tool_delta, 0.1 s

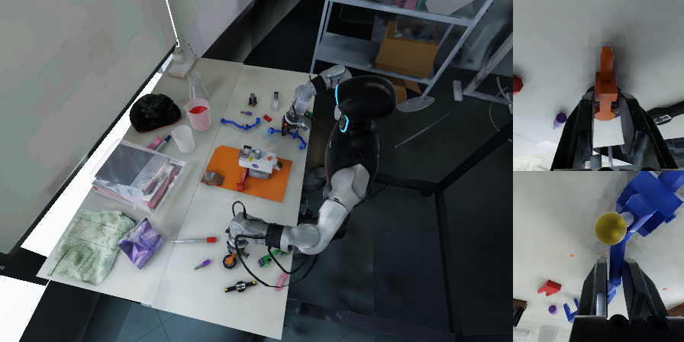R 115 888 757, -27 96 6, -7 5 -100, 10. L -74 874 231, -17 96 -22, 80 1 -60, 18. Camera 902, 0 85 53, 100 0 0

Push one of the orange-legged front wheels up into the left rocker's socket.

R497501494500500500490 L500500496500500500482
